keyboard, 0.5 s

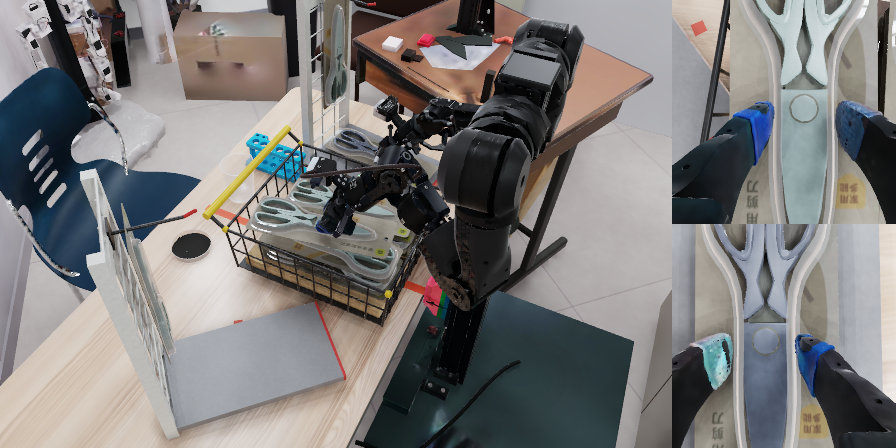R 113 906 1107, -50 79 36, 58 0 82, 38. L -20 780 759, -58 79 19, 30 -1 95, 38. Camera 965, 0 72 69, 100 0 0

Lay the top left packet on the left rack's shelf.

R> f10 w2 z13 L> a30 f2 s50 q10 l1 x24
